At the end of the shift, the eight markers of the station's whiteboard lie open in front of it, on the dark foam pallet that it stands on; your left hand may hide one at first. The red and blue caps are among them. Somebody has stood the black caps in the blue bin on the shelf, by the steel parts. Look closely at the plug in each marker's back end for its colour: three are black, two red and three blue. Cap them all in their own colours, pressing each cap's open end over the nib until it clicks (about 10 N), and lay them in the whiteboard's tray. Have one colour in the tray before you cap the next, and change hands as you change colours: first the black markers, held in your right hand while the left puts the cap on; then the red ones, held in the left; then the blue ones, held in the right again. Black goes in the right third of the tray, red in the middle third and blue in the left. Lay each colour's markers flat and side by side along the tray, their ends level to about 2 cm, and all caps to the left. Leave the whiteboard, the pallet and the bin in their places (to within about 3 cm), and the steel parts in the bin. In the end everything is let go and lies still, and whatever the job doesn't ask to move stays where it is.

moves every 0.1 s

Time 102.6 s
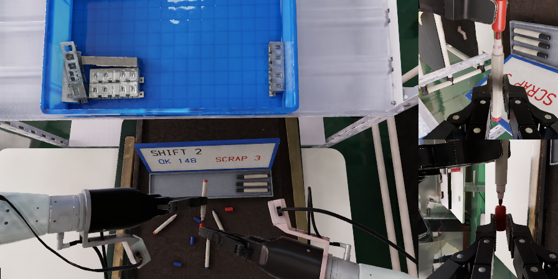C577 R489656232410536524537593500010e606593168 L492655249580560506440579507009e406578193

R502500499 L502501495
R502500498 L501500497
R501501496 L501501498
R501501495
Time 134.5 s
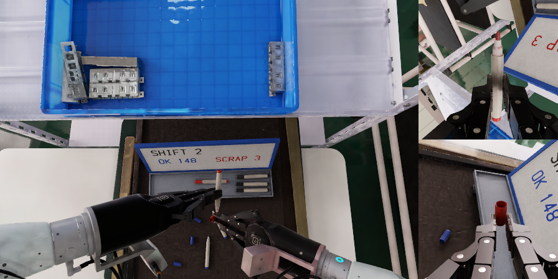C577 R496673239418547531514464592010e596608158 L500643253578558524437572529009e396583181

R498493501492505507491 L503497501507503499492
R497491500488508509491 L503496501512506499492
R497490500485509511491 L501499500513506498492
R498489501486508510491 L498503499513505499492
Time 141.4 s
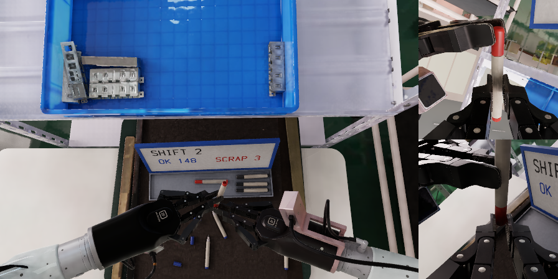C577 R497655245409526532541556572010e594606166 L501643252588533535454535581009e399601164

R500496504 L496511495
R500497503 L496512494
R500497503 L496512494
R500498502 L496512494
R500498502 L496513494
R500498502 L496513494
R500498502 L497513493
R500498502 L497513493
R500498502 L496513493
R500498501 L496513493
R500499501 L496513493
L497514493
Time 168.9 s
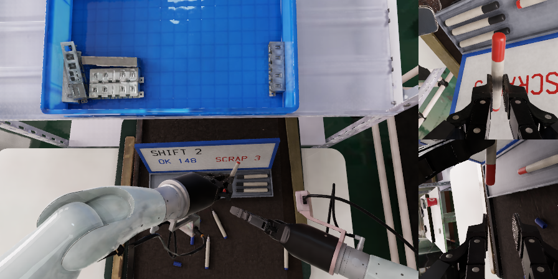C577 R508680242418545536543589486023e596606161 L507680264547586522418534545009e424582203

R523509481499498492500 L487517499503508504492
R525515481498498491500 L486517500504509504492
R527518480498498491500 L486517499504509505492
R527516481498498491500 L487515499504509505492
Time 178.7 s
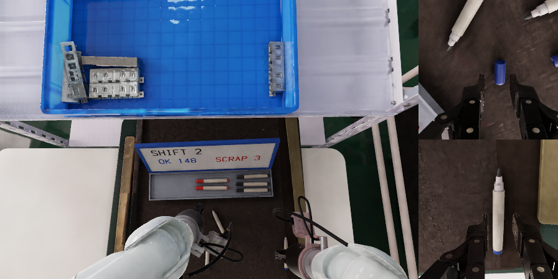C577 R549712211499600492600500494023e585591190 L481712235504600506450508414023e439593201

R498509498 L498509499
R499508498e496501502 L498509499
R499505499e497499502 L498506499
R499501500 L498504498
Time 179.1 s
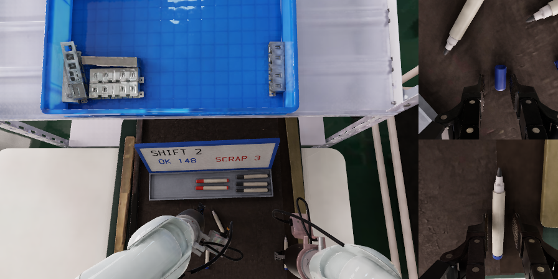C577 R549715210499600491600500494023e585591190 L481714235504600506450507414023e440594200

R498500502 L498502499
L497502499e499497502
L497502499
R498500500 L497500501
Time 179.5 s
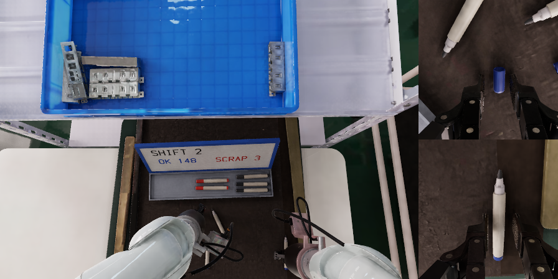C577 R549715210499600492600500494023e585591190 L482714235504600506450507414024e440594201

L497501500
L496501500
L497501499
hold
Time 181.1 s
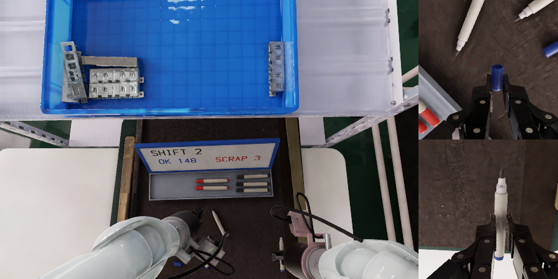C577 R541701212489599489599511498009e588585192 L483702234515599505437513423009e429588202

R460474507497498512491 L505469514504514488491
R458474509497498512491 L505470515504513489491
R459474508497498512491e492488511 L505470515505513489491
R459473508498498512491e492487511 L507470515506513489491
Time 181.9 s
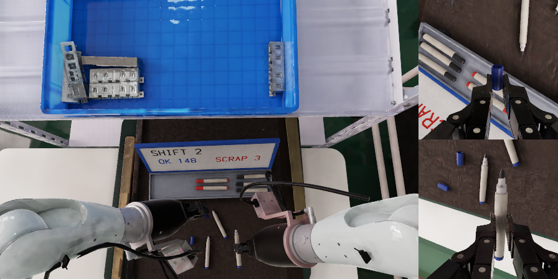C577 R511681219459590482591542503010e582579199 L490680242546589504421543457009e413581197

R461474507498498512491 L505471510507511489491
R462474507498498512491 L504470508507511489491
R473470509498498512491 L502473503508511489491
R482466510498499512491e490485509 L500477499508510489491
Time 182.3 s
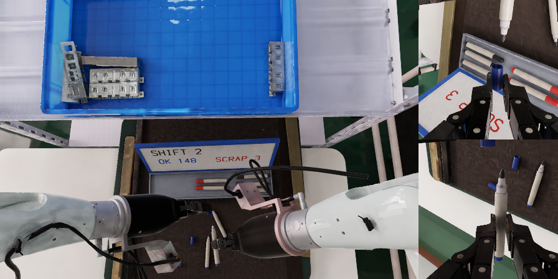C577 R496669223444580478581559506010e575577202 L493667244562578504424562481009e409580195

R492475509498500507491e495484507 L499483497505506493491
R497486506 L497489497502502497491
R498494500 L500492499
R499498499 L501496500
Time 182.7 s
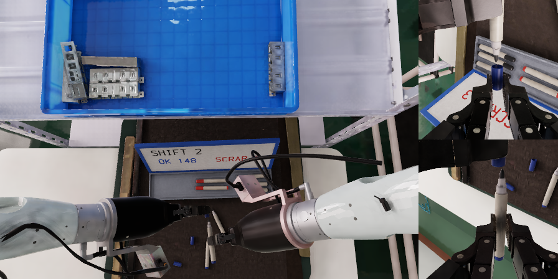C577 R494663225440577478578562505010e573573204 L492663243566575504426566486009e406580192

L502498500
L502498500
L502498500
L502498500
L502499500
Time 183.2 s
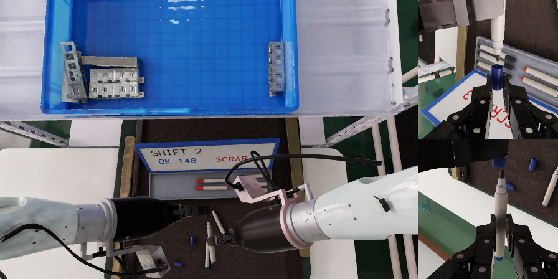C577 R494663225441577478578562505010e573573204 L492663243566575504426566486009e406580192

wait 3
L500501500
L500502500
L501502500
L501501500
L500500499
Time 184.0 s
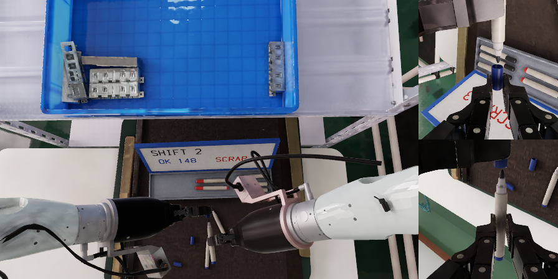C577 R494663225441577478578562505010e573573204 L493663243566575504426566486009e406581192

hold
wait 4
L499501501
L499502501
hold
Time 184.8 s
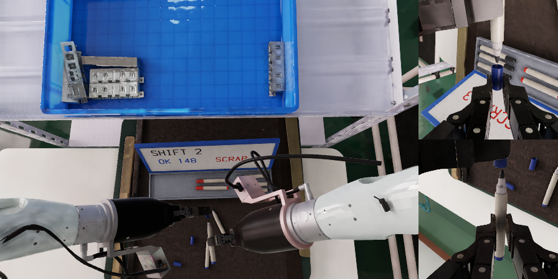C577 R494663225441577477578562505010e573573204 L493664243566575504426566486009e406581192

L501501500
L501500499
hold
hold
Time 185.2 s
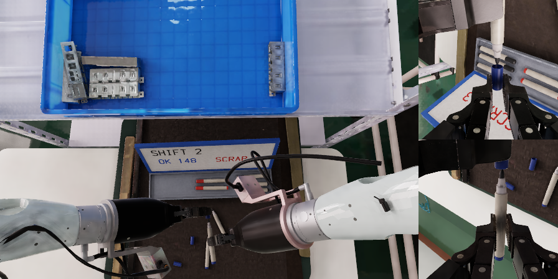C577 R494663225441577477578562505010e573573204 L493664242566575504426566486009e406581192

hold
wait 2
L500500499
L500500498
L500501497
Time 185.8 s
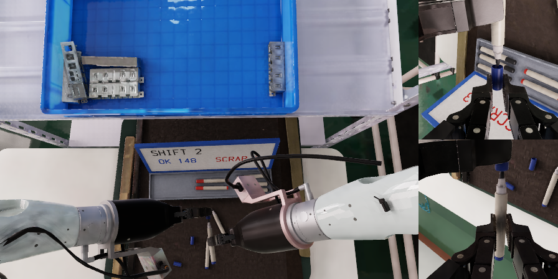C577 R494663225441577477578562505010e573573204 L493664242566575504426566486009e405581192

L500500497
L500500495
L500500494
Re504494501 L500500493
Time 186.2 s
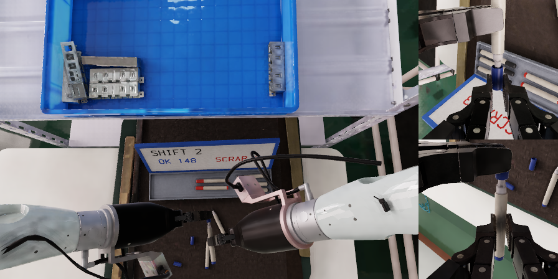C577 R494663224441577477578562505009e573573204 L493664240566575503426566486009e404581190

Re504493501 L501500492
R500499503 L502499492
R500499504 L501499492
R499500505 L500499492
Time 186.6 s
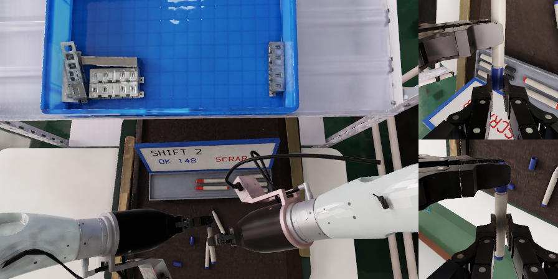C577 R494663225441577477578562505009e572571205 L494663238566575504426566486009e402582188

R499500508 L500499491
R499500511 L502499489
R500500511 L503500490
R500500511 L503500490
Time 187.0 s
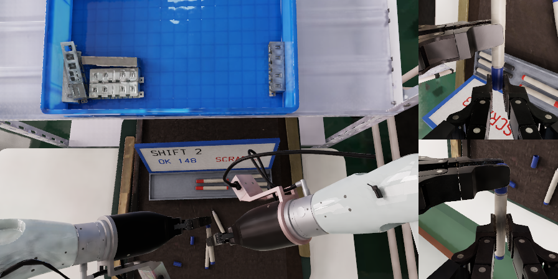C577 R494663225441576475578562505009e568571206 L493663237566575506426566486009e401582187

R501500511502502500491 L503500490
R501500511503502500491 L503500490
R501500511503502500491 L504500490
R501501511e500495502 L503501490
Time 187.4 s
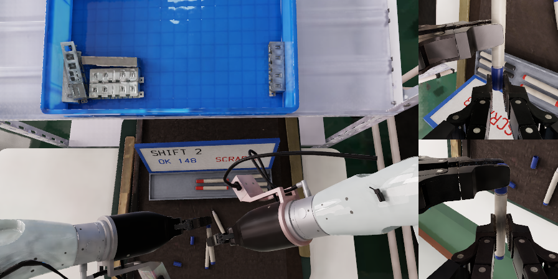C577 R494663225441577476578562506009e570571206 L493663237566575506426566486010e401582187

R500501511e497494502 L503501490
R501501511 L503500491
R501500512 L503500492
R501500512e496497502 L503500492
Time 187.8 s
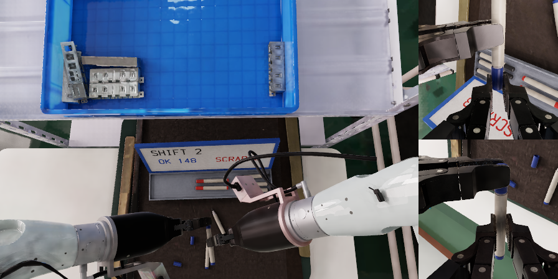C577 R494663224440576475578562506009e570570206 L493663237566575506426566486010e401582187

R500500512e496497502 L503500492
R500501512e496497502 L503500492
R501501511e496497502 L502500492
R501501511 L502500492
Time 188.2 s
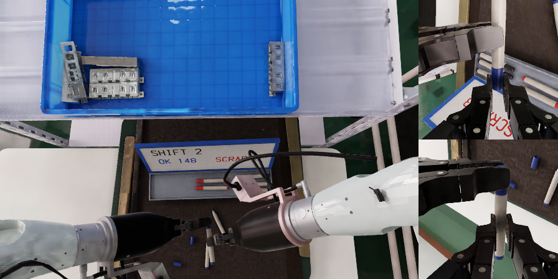C577 R494663224440576476578562506009e571570206 L493663237566575506426566486010e401582187

R501501511e496497502 L503500492
R501501511e496497502 L503500492
R501501511 L503500493
R501500511 L503500493
R501500506502502500515 L502501498
R502500501502502500515e517498496 L501501504
R506496499501501500513 L499503511
R508491492 L497502522500499500491
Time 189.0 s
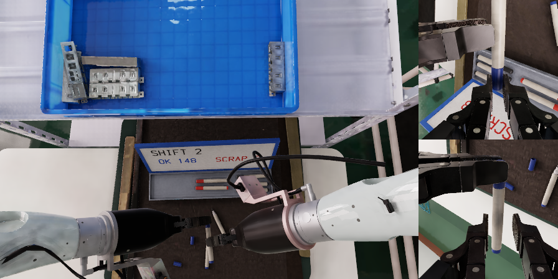C577 R495663225440577478578562505023e575570204 L493664237566575503426566486010e403582189

R509497498501500499500 L491513520499494502491
R509506502503499499500 L485523517498491505491
R509511503503499499500 L482528512498492506491
R506519502503499498500 L482528509498491505491
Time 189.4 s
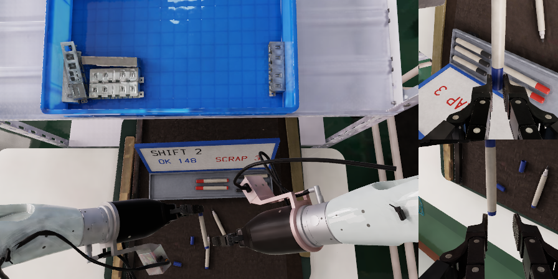C577 R499664225442579480579561508023e579570203 L488672243561579507424561478010e405583190

R503526504503499498500 L481529509497490505491
R502530504503499498500 L479532506497490505491
R503528504503499498500 L477531508497489505491
R504526503503499498500 L477530507497489505491
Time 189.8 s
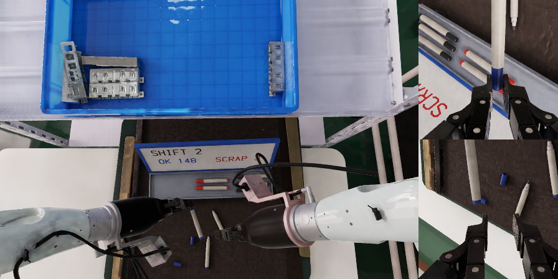C577 R500675228445582484581558513023e577574202 L479685246554583512425554462010e405586188

R504524502503499498500 L475530508497489505491
R503522501504499498500 L474525512497489504491
R503519501504499498500 L472522514496488504491
R503516500503499498500 L473517516497488504491
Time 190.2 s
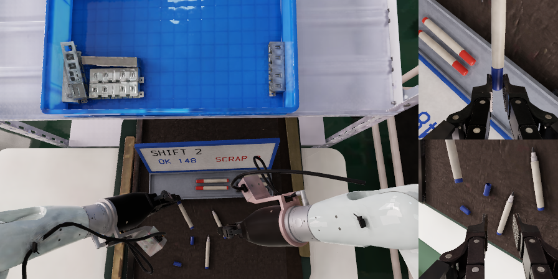C577 R502683230447584488582554517023e577577201 L468695250546587515429547448010e406587188

R504516500503499497500 L475510518496487504491
R504517500504498497500 L474505521496484505491
R504517499505498496500 L477500522496483505491
R504515499505498496500 L481497520496484505491
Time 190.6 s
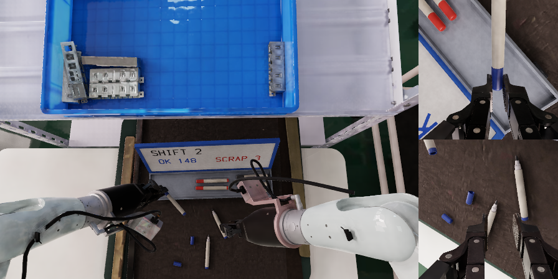C577 R503689231452587493584549523023e579579200 L458697256537591518440538429010e408586191

R502511498505497497500 L485494517496484505491
R503510497505498496500 L488492515496484505491
R503509495505498496500 L493493513496485504491
R503507496505497496500 L496495511496485504491
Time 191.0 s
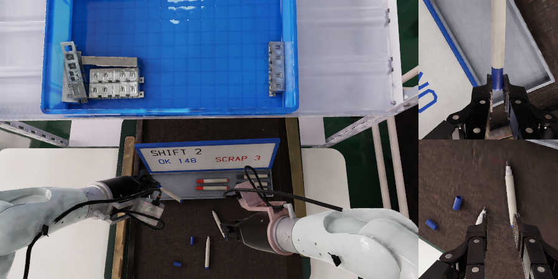C577 R504693232457590499586542528023e581578199 L453696260526595518458528414010e411583195

R503506497504497496500 L497498509496484504491
R502506496504497496500 L499500508496484505491
R502507495504497496500 L501502507497484505491
R503507495504497496500 L503503506497484504491
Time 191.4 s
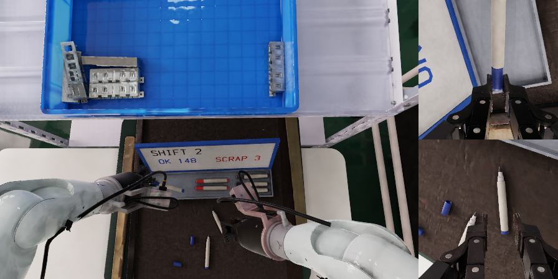C577 R504694233461592505587535534023e581577200 L451697261515597517480520404010e418582200

R504507495504497496500 L503503505497485504491
R503507493503497496500 L502503505496484505491
R503508493503497496500 L503503505497486504491
R503508493503497495500 L505503505498489503491
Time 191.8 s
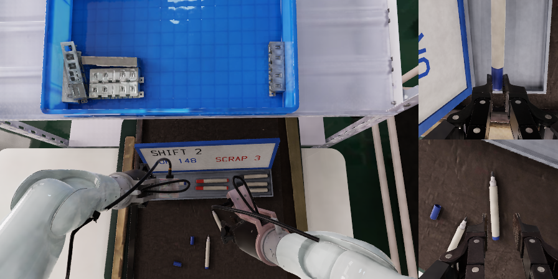C577 R505696234466594510588528538023e580576200 L451699261506599514501514401009e426582204

R504507492502497496500 L503503505500495502491
R503506491501497497500 L502502504
R505506491 L500501504
R504505490 L499500503
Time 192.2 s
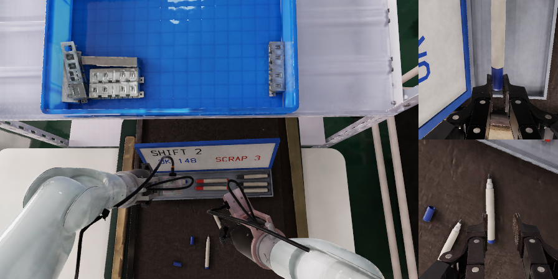C577 R505697234469594513588524541023e579576201 L452700262504599514503514401009e429582205

R504504490 L499499503
R504504490 L500499503
R504504490 L500499503
R502503493 L500499503
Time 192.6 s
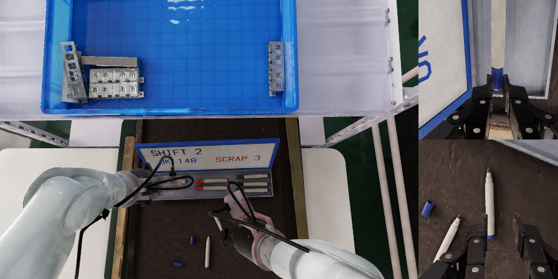C577 R505698232469594512588524541023e579576201 L452700262504599514503514401009e429582205

R501501496 L500500502
R501501498
hold
hold
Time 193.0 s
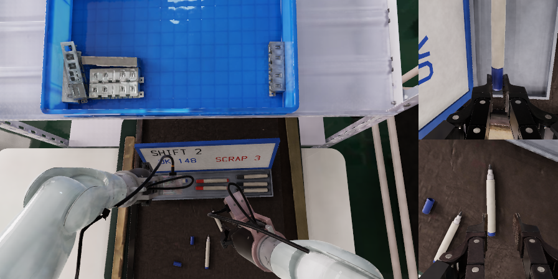C577 R505698232469594511588524541023e579576201 L452700262504599514503514401009e429582205

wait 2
R499503500 L499500500
R498505500 L498501500
R496509498499499501500 L497503500501500500491
R495513497498499502500 L497504500502499500491
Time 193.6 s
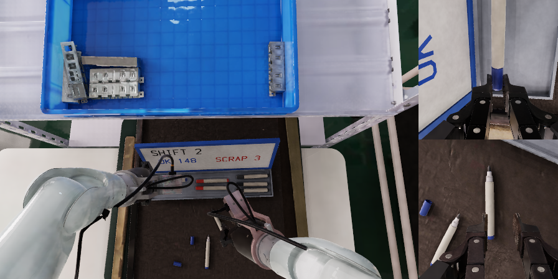C577 R505700232469594510587525542023e578577201 L452701263504599516503516401009e428582204

R495512497497500502500 L496505498
R494509497497500502500 L495505498502500500491
R495506498497500502500 L495505499
R496506497497500502500 L495506498502500500491
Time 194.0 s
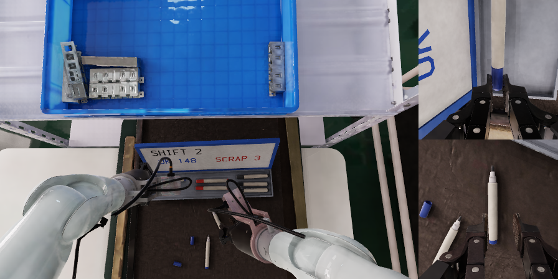C577 R504703232466594507587528542023e577580200 L451702263504598518503518402009e425584203

R496506497497500502500 L496506498
R496506496497500502500 L497506497502501500491
R496506497497500502500 L498506498
R497506497497499502500 L498506498
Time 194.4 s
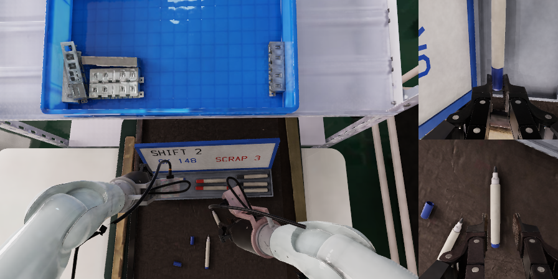C577 R503706232464593504585532542023e575582200 L450704264504598521503521402009e423585201

R497506497497500501500 L498506499
R496506497497500501500 L499506499
R496504496 L502505499
R497504496e499507496 L502504498
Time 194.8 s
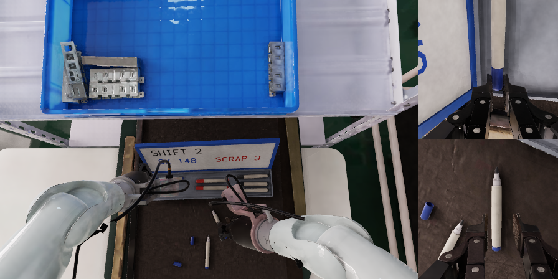C577 R502707232462593502585534541023e572584199 L449705264504598521503521402009e424586201

R498502497 L503503498
R499502498 L502502498
L502501498
R499501498 L501501498
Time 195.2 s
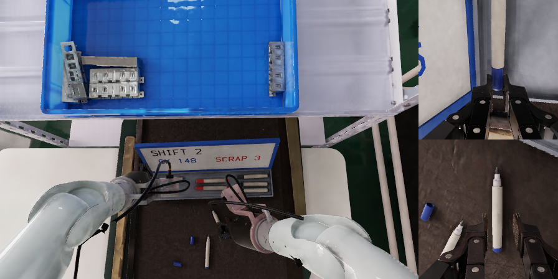C577 R502708232462593501585534541023e572586199 L449706264504598521503521402009e424586201

R499501497 L501501498
R499501497
R500500498
hold
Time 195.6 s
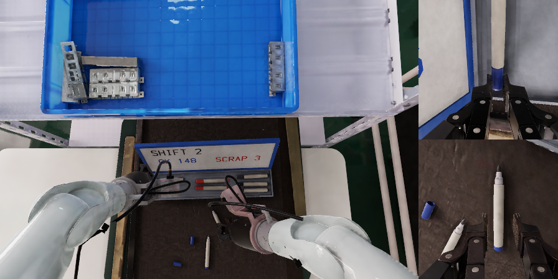C577 R501708231462593501584534541023e572586199 L449706264504598521503521402009e424586201

hold
hold
hold
L500500500500500500514
L500500500500500500509
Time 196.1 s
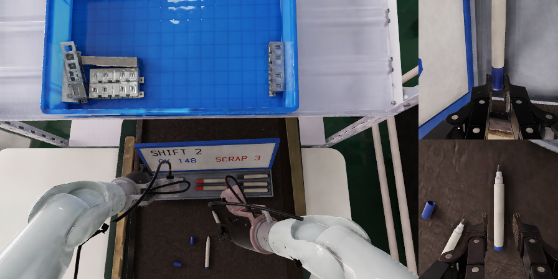C577 R501708231462593501585534541023e572586199 L449706264504598521503521402014e424586200

L500500500500500500507
hold
L500492498
L500485497
